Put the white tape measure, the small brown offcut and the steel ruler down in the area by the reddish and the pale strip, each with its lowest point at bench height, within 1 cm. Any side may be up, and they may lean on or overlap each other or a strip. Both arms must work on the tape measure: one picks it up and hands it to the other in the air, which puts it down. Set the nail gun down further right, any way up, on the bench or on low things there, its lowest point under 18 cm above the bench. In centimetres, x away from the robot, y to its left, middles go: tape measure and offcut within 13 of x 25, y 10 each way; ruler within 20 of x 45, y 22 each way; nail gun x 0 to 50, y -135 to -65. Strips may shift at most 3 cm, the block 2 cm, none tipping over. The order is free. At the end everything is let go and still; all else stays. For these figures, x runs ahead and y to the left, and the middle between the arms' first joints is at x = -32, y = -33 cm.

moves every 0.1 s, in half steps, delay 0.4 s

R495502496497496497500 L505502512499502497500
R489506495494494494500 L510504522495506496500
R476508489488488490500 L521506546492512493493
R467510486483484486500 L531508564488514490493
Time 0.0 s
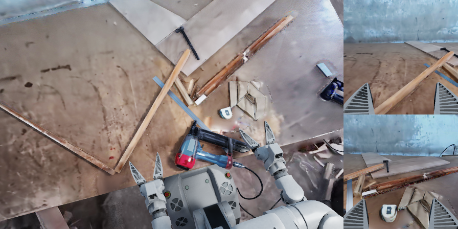C574 R597772316475536590596497528118e624723156 L469770278469534589595502532119e518722122

R472506489487486488500 L526500558492512491500
R474504490489486488491 L524496560492514491493
R471508487486484485491 L527502567488514490493
R468506488486482485500 L528498571490514491500
R466504489484482485500e733534683 L528494573492516491493e428594639
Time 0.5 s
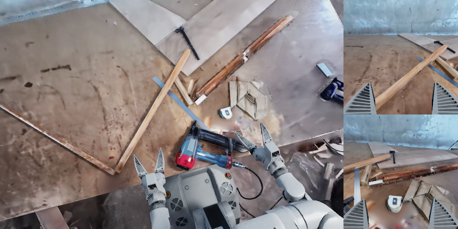C574 R592775313470548583593493537118e631727160 L474774287479544587597498525111e510737132

R461510484481480480500e704546722 L528500573490516491493e410562623
R459512477479476475500e641572742 L522502570490514493500
R460516473478472470492e604576775 L521508569485514493494e330488605
R462516474477468466492e599540796 L523512576482518490493e318468622
R467510477480466464500e604486802 L521514580480518490500e332464637
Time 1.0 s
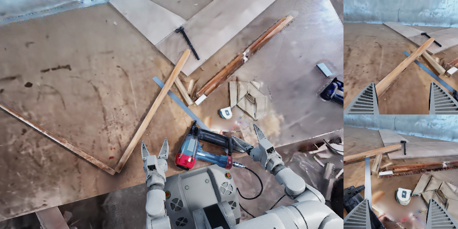C574 R586777311465558574588493547109e651737178 L482777302495554584599489513096e494758156

R470508480479464460496e615406812 L517512589478520489493e347456652
R478508485479464460500e601348810 L515510593478520489493e364446655
R486510491481470461500e568322776 L504504589481516492500e391440638
R487514494480476462500e526306740 L496496580490508499495
R484514497483478467500e492354690 L518500570492508500495
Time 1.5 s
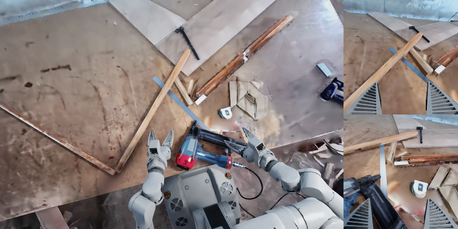C574 R574782304461573556578493563098e670736220 L493782317514563576598480500083e468756180

R486504510489482474500e469430643 L526500565492508498500e460450584
R479492521490480484491e461468620 L528498565494506500495e461446578
R481482528495486490491e466460603 L505494544499500502495
R482476530500492487500e474450586 L494488521
R475476526495484490500e463444600 L515502528497502501500e481466534
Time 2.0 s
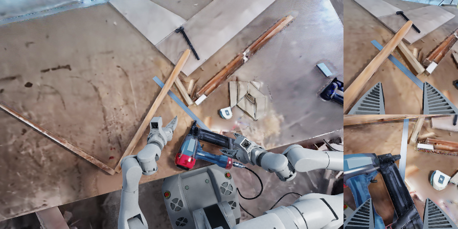C574 R570788296467587537564492576096e677717257 L500785332523571567597475492075e452748204

R478472525497488491500e466426590 L518504524e473456534
R482470526502492488500e466408584 L492488520
R476472522498490485500e445376611 L507496525499500502500
R467476519496484480500e422366631 L533510542495504503495e499470565
R466482517491478474500e399356645 L544504560495506503495e501460584
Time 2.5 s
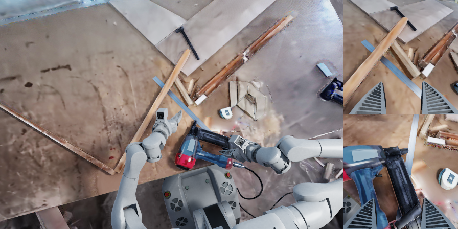C574 R567790295470591527558495581086e672712272 L503785340523572565597476491070e448739216

R474490515489476469500e386348645 L530492566497504503500
R482496517488472465492e374346639 L534492567497504503495
R486498525490472464492e367354620 L541502565496504505495
R480494531494476471496e376384590 L542502561496504505500e522458578
R466496517493478483496 L544500560497506503496e523448576
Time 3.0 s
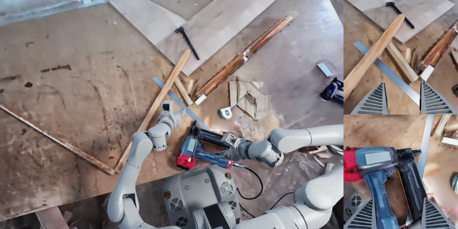C574 R558790291471594515551502586086e661704285 L510789348524576560597478489065e448732228

R468508490486480485500 L535492569497504503495
R471510487486482485500e406474532 L537496564497504503500
R483508488490490491500e443476516 L529494536
R488506492492492491500 L525496529497504501500
R486506491492490491500 L523504528e522462538
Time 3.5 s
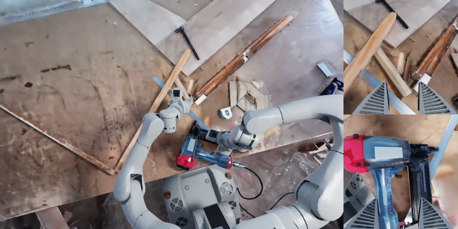C574 R553791292490599500534503594074e637684305 L520792362523580555597481486054e454725246

R485506489492490491500 L524500530497502501500e524460539
R487506488492492493500 L515492532499500502500
R488506490493494496500 L517494526
R490504493495494496500 L515498519499502502500
R493502496 L509498513
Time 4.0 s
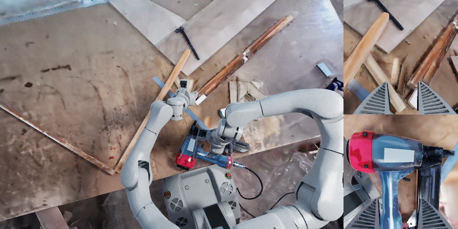C574 R549793290499600491526509596074e622682309 L527794371523582552597482484054e462718258

R495502496497498497494e481488500 L505498510500502500494
R495502496497498497494e479486500 L506500508500502500494
R496502501499496497500 L508502509
R496502499 L508502509e509478513
R497502497497496497500 L508500509497502501500e510476514
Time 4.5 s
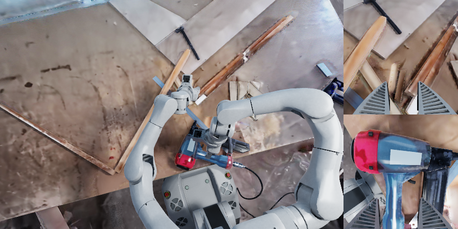C574 R547794288501599487524512596071e616683310 L529793374524582552597483483051e465714262

R497502497 L500490515
Re488488498 L504494508
Re492486498
hold
hold
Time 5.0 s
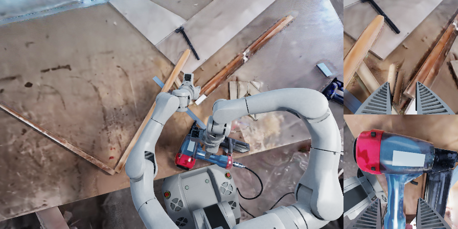C574 R546794288504599486522513597068e613681310 L531794376523583550597483483047e467711264

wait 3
L502508507502502501500
L506518514
L514534529504504501495
L521546542507508504495
L517534534506506502495
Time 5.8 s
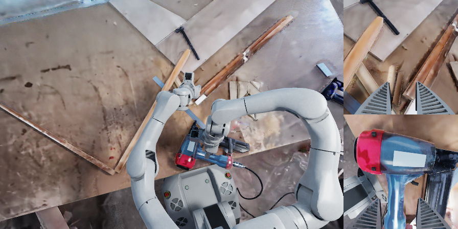C574 R546794288504599485521514597068e611680310 L531794377524583550597483482047e469711265

L517534534504506501492
L514542536506506502495
L517538534506506502500
L512534523
L508530515
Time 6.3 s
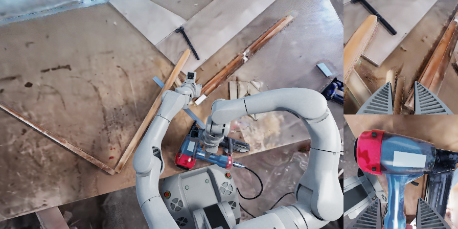C574 R546794288504599485521514597068e611680310 L534805384524582552596487476036e477709269

L506526508
L506522506
L505516506
L503514503
L501512503
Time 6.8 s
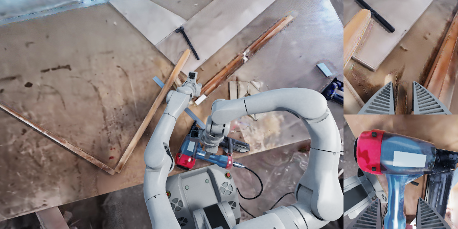C574 R546794288504599485521514597068e611680310 L536815389525581553596488473035e487708273

L502512501
L502512501
L503514499
L503512499
L503510499
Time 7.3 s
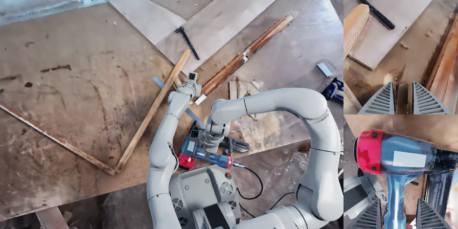C574 R546794288504599485521514597068e611680310 L536817389525581553596488473035e490709273

L501508498
L501506498
L501506498
L500504500502502501495
L500504500502502501495
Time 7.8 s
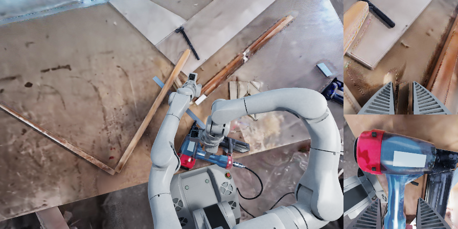C574 R546794288504599485521514597068e611680310 L537819389525581553596488473035e492709273

L501504498500500500490
L503502499500500500490
L503500499500500500490
L500500500500500500490
L500500500500500500491
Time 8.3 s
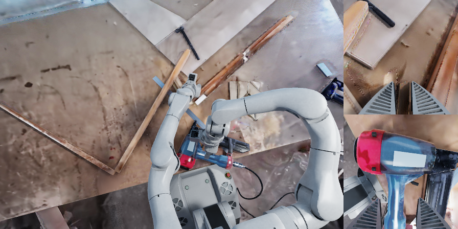C574 R546794288504599485521514597068e611680310 L536820389525581553595488472023e491709273

L500500500500500500492
L500500500500500500495
L500500500500500500495
L500500500500500500505
hold
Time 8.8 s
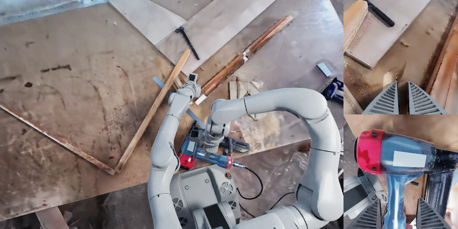C574 R546794288504599485521514597068e611680310 L537820389525581553595489472017e491709273

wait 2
L500490500500500500490
L500478500
L499452497
L496430499
Re494482498 L494444500
Re492478498 L491444495
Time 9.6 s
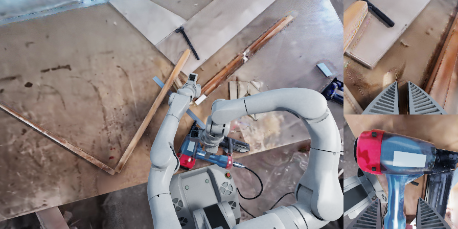C574 R546794288504599485521514597068e611680310 L537818389525581553595488472017e489709273

R497496503 L493434487
R500500500 L491430489
L472440483
L455444476
L462464482e458508479
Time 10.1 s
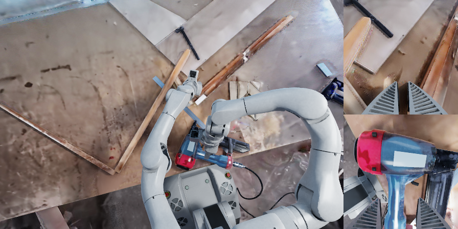C574 R546794287504599485521514597068e611678309 L537804387525581553595488473017e480707271

R501504498496500501500e499488497 L451490481e461514477
R500506500493500502500e503494499 L439506473
R498504506 L426504475
R501510503488502505500 L428502476
R504516499481502507500 L426504475
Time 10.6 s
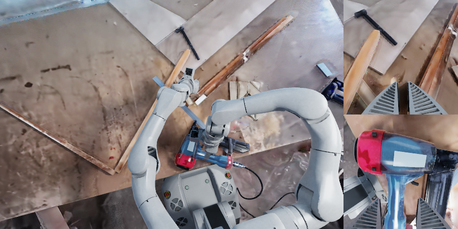C574 R546795287504599484521515597068e611678309 L529792383526580554595488472017e468706266

R507518498479504506500e526536504 L424504475
R508520496477502507500e523532501 L422504476
R507522498477502507500 L422504474
R508522496475504507500 L424504475
R504522495477504507500 L424504476
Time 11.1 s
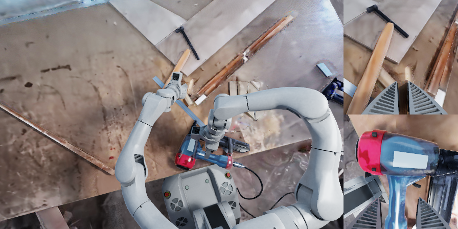C574 R546797287499596473520526594068e614683310 L513793377526581553595488472017e457707258

R506524494479504506500e509518499 L424502476
R502522492479502506500e503510499 L424502476
R496518499487500507500 L424504476
R495522494492502504500 L422504476
R499526489493502502500 L424504476
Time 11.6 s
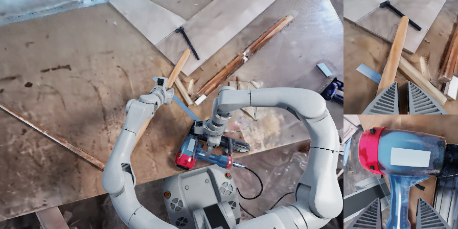C574 R548804286492588453519547586068e619692310 L493794370526581553595488472017e447705249

R500526487 L424502476
R498526485 L425500477
R496526484e494506500 L425500477
R497524482e492504500 L425498479
R495520488 L421498478
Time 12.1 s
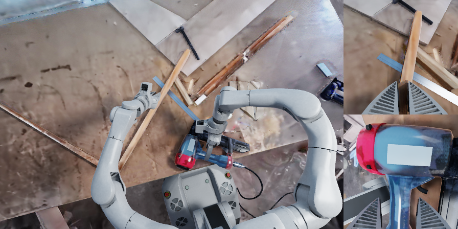C574 R547809285489585449517552583068e618695309 L476796363526581553595488472017e441702240

R495518490 L420498480
R500516487 L420500480e487498473
R500512492 L421500478e489500474
R500508494 L429508474
R499506496500500500492 L430520476
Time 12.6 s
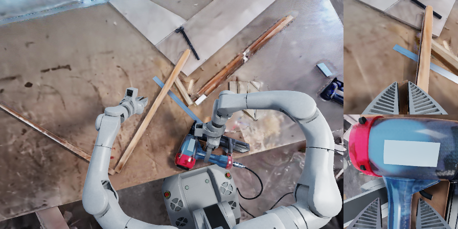C574 R546813282489585449517552583068e618697309 L461796358526581553595488472017e437700234

R501504496500500500492 L431532479
R501502496 L446528484
R501502496498502499495 L458540487
R501502498498502499495 L462556488
L470556489
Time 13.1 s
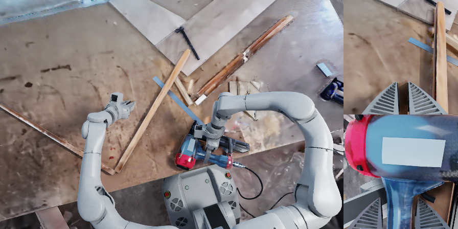C574 R546815281489585449517552584059e617698309 L444799352526581553595488472017e436700231

R501500498500500500495 L475554492
R499500497500500500495 L477556493
R500500500500500500493 L487548496
R500498500500500500494 L496536499
R500498500500500500486 L502522501e506518502
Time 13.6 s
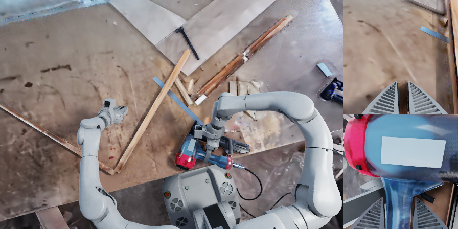C574 R546815281489585449518553583052e617699309 L435811350525581554595488472017e437704232

R498498499500500500486 L501516498e503516499
R498496499500500500460 L504514495
R500494500500500500460 L501508496
R500490500500500500460 L498500499500498500524
R498486499 L498500499500498500524
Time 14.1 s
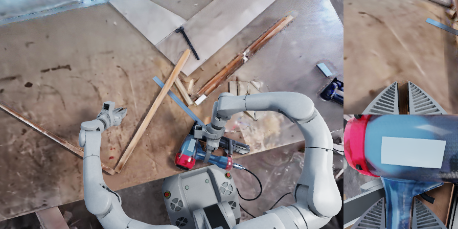C574 R546815281489585449518553583050e617698309 L433819349525581554595489472017e439708234

R496472499 L501488498500500500519
R495460494 L500476500
R493446496 L499446502
R490436497 L499420504
R490426499 L494408505
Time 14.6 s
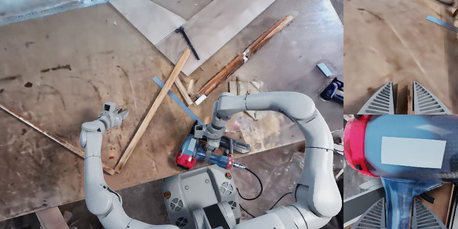C574 R547814281490586449518552584050e618697309 L433819349525581553595488473039e438708233

R492424500 L492408504
R492426500 L496430505
R490428497 L499452504
R491446495e499452497 L501476503
R491462495e497458497 L499488502
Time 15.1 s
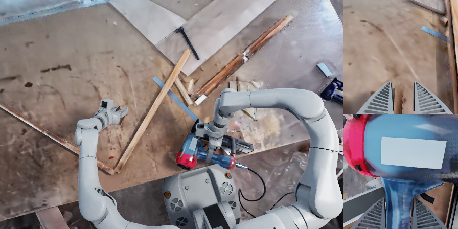C574 R547800281490586449518552584050e620689309 L433801349525581553596488473039e435702230

R491472495 L501494503
R489474495 L501494503
R492478491 L501494503
R492482491e494476498 L501494503
R494480492e494472498 L500496500
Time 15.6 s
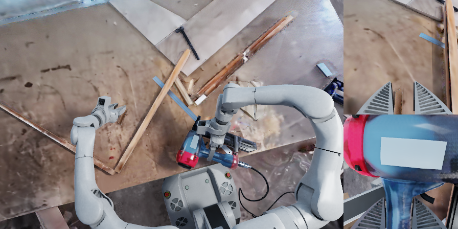C574 R547791282490586450518551584050e620681309 L433797349525581553596489473039e435699228

R492478493
R488480492
R492486491
R492488491
R492490491
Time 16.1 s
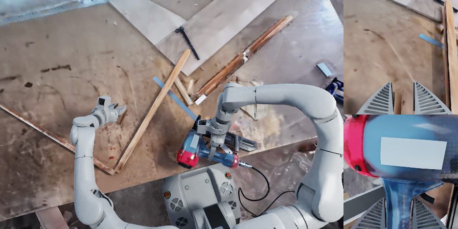C574 R547789282490586450518551584050e620677309 L433797349525581554596488473039e434699228

R494490492
R494490492
R494492494
R495494496
R496496499
hold
